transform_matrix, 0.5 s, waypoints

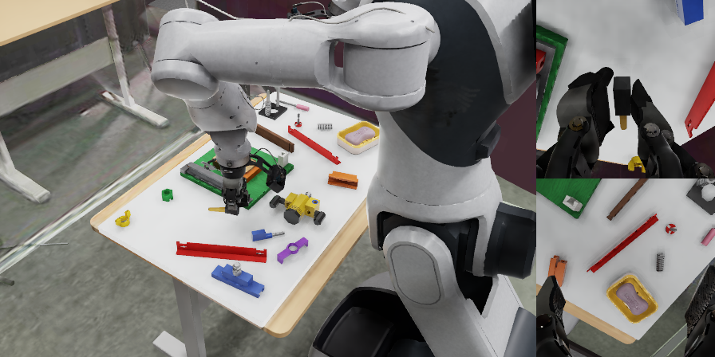R 369 -237 263, 35 24 -91, 57 -82 0, 109. L 344 157 54, 1 0 -100, -47 88 0, 14. Camera -219 846 883, 43 -64 -64, -83 -56 0
right matrix: 0.748 0.567 0.345 0.369 0.514 -0.824 0.239 -0.237 0.420 -0.001 -0.908 0.263; gripper: 0.109
left matrix: -0.883 -0.469 0.007 0.344 -0.469 0.883 0.004 0.157 -0.008 0.000 -1.000 0.054; gripper: 0.014

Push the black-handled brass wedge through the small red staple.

right matrix: 0.746 0.568 0.347 0.369 0.515 -0.823 0.239 -0.237 0.421 0.000 -0.907 0.263
left matrix: -0.475 -0.880 0.013 0.356 -0.880 0.475 0.001 0.069 -0.007 -0.010 -1.000 0.079; gripper: 0.000
